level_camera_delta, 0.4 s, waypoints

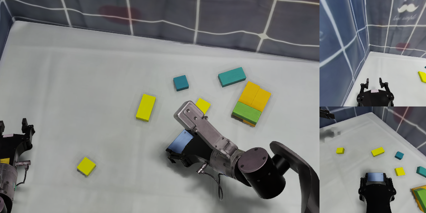R 49 1042 327, -53 71 46, 66 1 75, 59. L -311 979 340, -10 50 86, 99 0 11, 42. Camera 1068, 0 93 37, 100 0 0

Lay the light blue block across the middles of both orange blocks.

R527454518501524501490 L500500500500500500499
